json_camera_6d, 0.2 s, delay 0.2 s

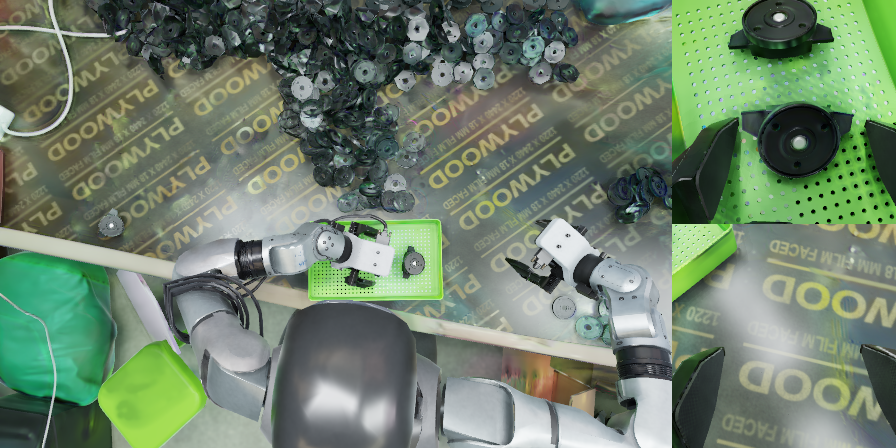R 318 32 734, -44 -32 84, 66 -75 6, 75. L 76 70 818, 64 26 73, -28 96 -10, 75. Camera 851, -5 -10 -99
{"right": {"position": [0.318, 0.032, 0.734], "rotation": [-0.608, -0.580, -0.542, 0.661, -0.748, 0.058], "gripper": 0.075}, "left": {"position": [0.076, 0.070, 0.818], "rotation": [0.718, 0.142, -0.681, -0.280, 0.955, -0.097], "gripper": 0.075}}

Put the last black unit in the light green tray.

{"right": {"position": [0.318, 0.032, 0.734], "rotation": [-0.609, -0.579, -0.543, 0.661, -0.749, 0.057], "gripper": 0.076}, "left": {"position": [0.074, 0.068, 0.804], "rotation": [0.720, 0.138, -0.681, -0.274, 0.957, -0.096], "gripper": 0.075}}
